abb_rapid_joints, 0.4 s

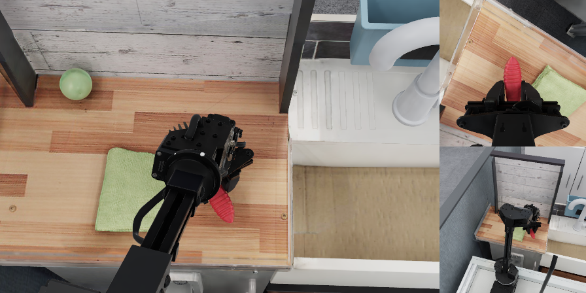R joints -9 11 29 4 48 -45, 281 -44 189, -2 1 -100, -55 84 2, 23. Camera 82 -69 904, 33 3 -94, 9 -100 0
MoveAbsJ [-9.5,11.4,29.4,3.6,47.6,-44.9], vmax, fine, tool0;
g_MoveTo 22.5;

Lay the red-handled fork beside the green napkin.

MoveAbsJ [-13.9,11.6,33.4,3.1,42.7,-31.4], vmax, fine, tool0;
g_MoveTo 7.3;
